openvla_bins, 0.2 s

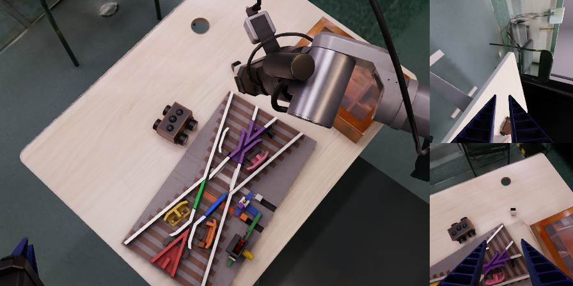R 74 -144 896, -30 -25 92, 89 -42 18, 56. L -366 200 894, -27 -54 80, -20 -78 -59, 20. Camera 1024, 0 -34 -94

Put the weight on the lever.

127 121 150 143 127 138 141 128 128 128 128 129 128 53
